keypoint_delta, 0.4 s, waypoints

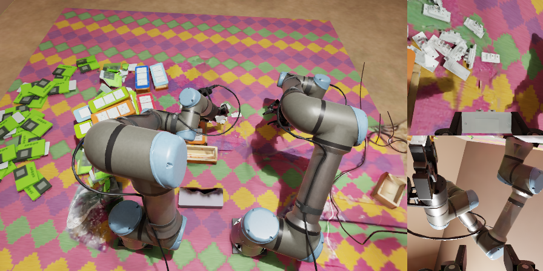R 296 817 628, -87 -19 -45, 38 31 -87, 44. L 98 907 700, 46 81 36, 85 -53 10, 56. Camera 1062, 2 84 55, 100 -2 0

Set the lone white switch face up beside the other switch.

R500500500498498504502501496 L457529544393577436452508446
